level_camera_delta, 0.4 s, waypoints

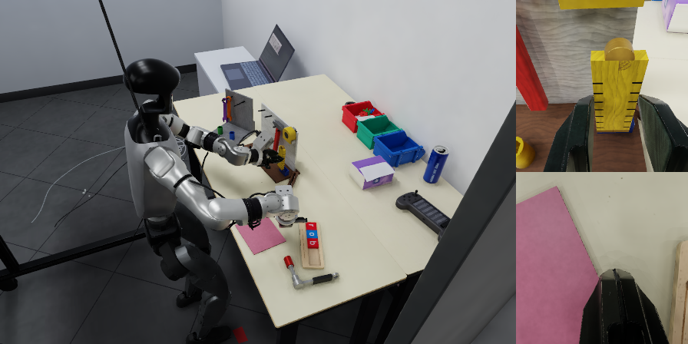R 77 876 810, -3 88 47, 100 0 7, 0. L 72 822 1072, 80 36 47, 50 2 -87, 30. Camera 913, 0 64 77, 100 0 0

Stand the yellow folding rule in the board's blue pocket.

R500500500500500500500 L502493500499502497470
